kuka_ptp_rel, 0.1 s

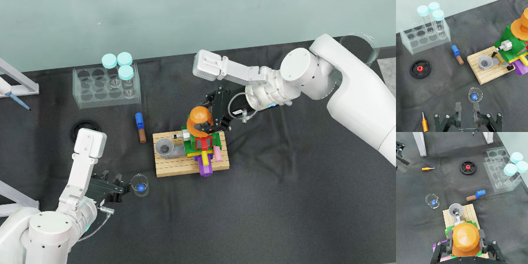R joints 85 27 -93 -65 56 27 47, 552 8 201, 15 68 -72, 98 -20 1, 40. L joints -14 62 23 -125 -90 50 33, 447 203 173, 66 -27 -71, -38 -92 -1, 19. Camera 86 69 1083, 44 -5 -90, -11 -99 0

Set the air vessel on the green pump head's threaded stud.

R: PTP_REL {A1 -1.19, A2 1.35, A3 1.75, A4 -3.78, A5 2.52, A6 3.57, A7 -6.43}
R: GRIP(37.3)
L: GRIP(18.9)
